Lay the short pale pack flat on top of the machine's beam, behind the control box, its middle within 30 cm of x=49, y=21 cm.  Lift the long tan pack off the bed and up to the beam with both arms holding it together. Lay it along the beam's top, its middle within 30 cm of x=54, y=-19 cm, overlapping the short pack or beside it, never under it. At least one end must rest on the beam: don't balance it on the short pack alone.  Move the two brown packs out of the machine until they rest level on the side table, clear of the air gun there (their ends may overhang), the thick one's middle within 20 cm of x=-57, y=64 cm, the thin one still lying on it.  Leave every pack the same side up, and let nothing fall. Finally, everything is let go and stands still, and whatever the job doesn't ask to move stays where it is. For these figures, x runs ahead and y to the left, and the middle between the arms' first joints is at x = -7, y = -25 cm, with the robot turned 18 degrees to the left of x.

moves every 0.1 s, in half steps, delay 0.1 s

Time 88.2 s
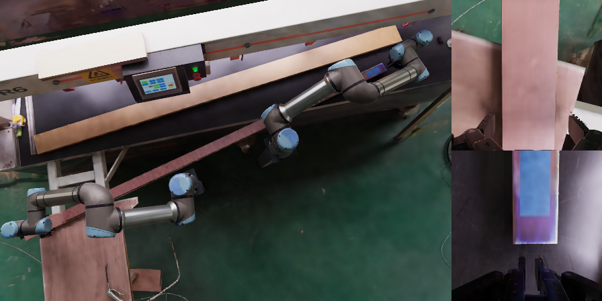C581 R752919447500600500457500590014 L248923207501600500457500590088

R494524498 L518492515
R492532497 L525494519
R494522498 L516492514
R491516497 L516494514
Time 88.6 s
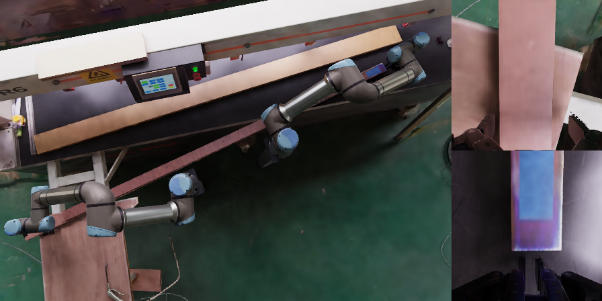C581 R751924446500600500457500590014 L252923209501600500457500590088

R485516493 L518492515
R480520491 L525494519
R489508496 L517492512
R483502494 L510494508
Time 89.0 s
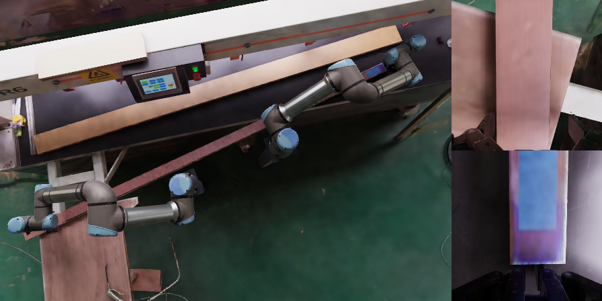C581 R749927445500600500457500590014 L256923212501600500457500590088

R478494490 L503494503
R469494485 L505494504
R471494486 L505494504
R471496486 L505494504
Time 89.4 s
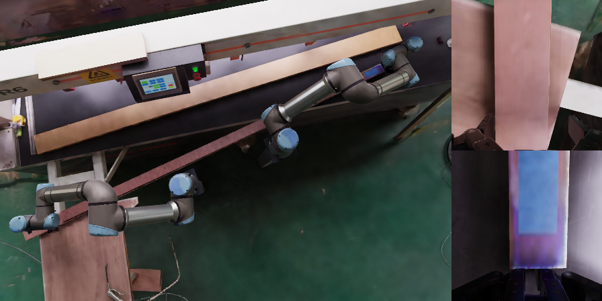C581 R745928443500600500457500590014 L257924213501600500457500590088

R470496488 L505494504
R470496488 L505494504
R470494488 L507494504
R471494486 L507494504
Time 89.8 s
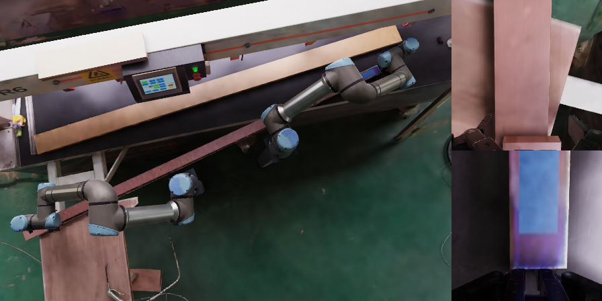C581 R739928441500600500457500590014 L258924214501600500457500590088

R469494485 L507494504
R469496485 L506494502
R476496490 L504496501
R478496490 L504494501
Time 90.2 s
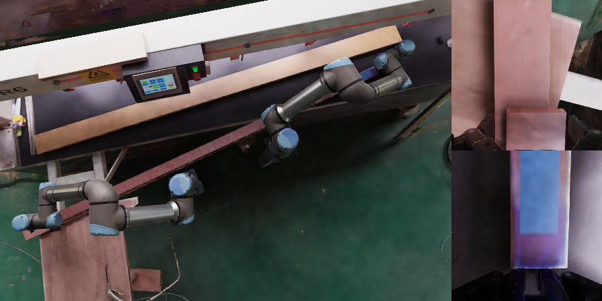C581 R734928438500600500457500590014 L260924214501600500457500590088

R476496490 L505494504
R469496485 L507494504
R469496485 L507496504
R469496485 L507496504
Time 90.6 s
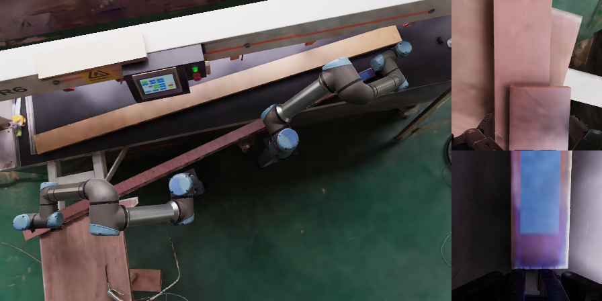C581 R729928436500600500457500590014 L261924215501600500457500590088

R476496490 L505494504
R482496492 L501494503
R487496496 L500494500
R484496492 L500494500
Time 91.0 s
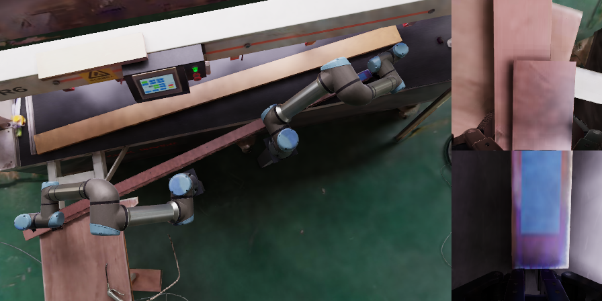C581 R725928434500600500457500590014 L262924215501600500457500590088

R485496493 L500494500
R484496492 L500494500
R485496495 L500494500
R475496494 L501496498
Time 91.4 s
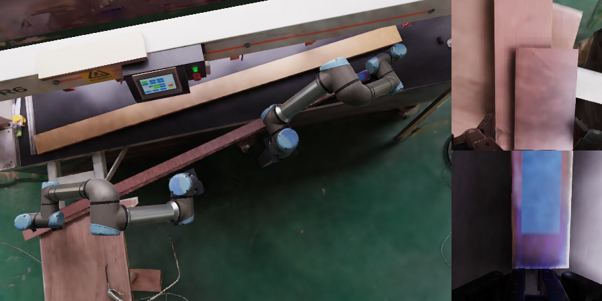C581 R723927433500600500457500590014 L262924215500600500457500590088

R470496494500498500500 L500498494
R465498492 L501498492
R467498493 L503498491
R465498492 L503500492
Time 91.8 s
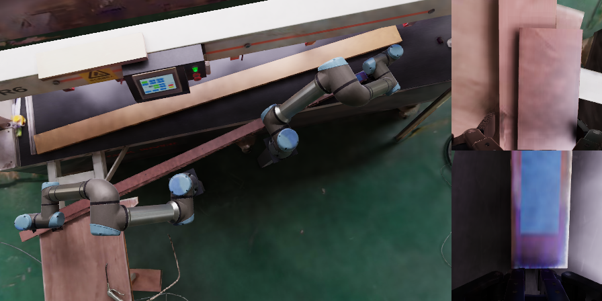C581 R718927432500600500457500590014 L262924215500600500457500590088

R465498492 L503500491
R467498493 L501498490
R467498493 L503498491500498500500
R476496496 L503498492
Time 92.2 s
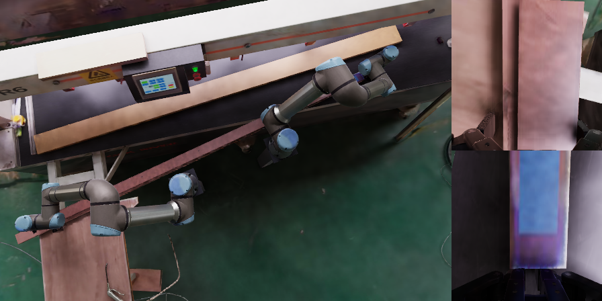C581 R713928430500600500457500590014 L263924214500600501457500590088

R474496495500498500500 L503500491
R472496495 L504500487
R464498494 L508500484
R466498495 L508500484
